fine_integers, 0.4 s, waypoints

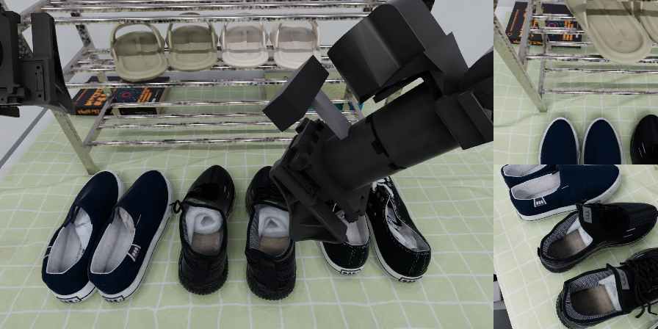R 217 -46 179, 23 59 -78, 90 -44 -6, 54. L 334 297 266, 74 -1 -68, 1 -100 3, 73. Camera 2 28 484, 72 -1 -70, -2 -100 -1
21699,-4612,17890,-22455,-13717,-7436,5431,33419,29673,26554,28561,279,12552,7345

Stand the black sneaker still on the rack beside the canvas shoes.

21936,-12262,23667,-23501,-11870,-8497,7400,33418,29674,26548,28571,276,12533,7345
